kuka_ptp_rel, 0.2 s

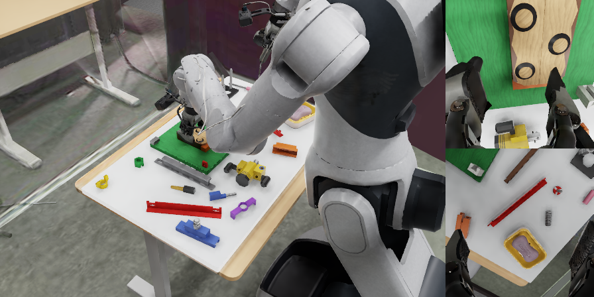R joints -72 -37 77 -127 -34 4 86, 369 -237 263, 35 24 -91, 57 -82 0, 109. L joints 50 -90 -50 -65 60 32 -74, 448 23 70, 15 -12 -98, -4 -99 12, 60. Camera -219 846 883, 43 -64 -64, -83 -56 0

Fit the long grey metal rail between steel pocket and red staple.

R: GRIP(108.8)
L: PTP_REL {A1 -3.24, A2 1.12, A3 -0.43, A4 3.84, A5 -1.24, A6 -1.61, A7 -6.08}
L: GRIP(54.2)
